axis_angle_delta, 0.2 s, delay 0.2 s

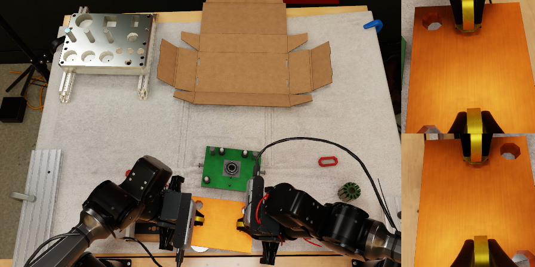R 102 -9 109, 8 64 -76, 99 -13 0, 9. L 115 90 110, -10 -63 -77, -99 14 1, 9. Camera 11 33 853, 37 6 -93, 0 -100 -7

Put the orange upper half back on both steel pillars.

right position: 0.1 0.0 0.5; rotation: 0.10 0.96 -0.27 0.2; gripper: 0.0
left position: 0.1 0.0 0.5; rotation: -0.50 -0.61 0.62 1.0; gripper: 0.0
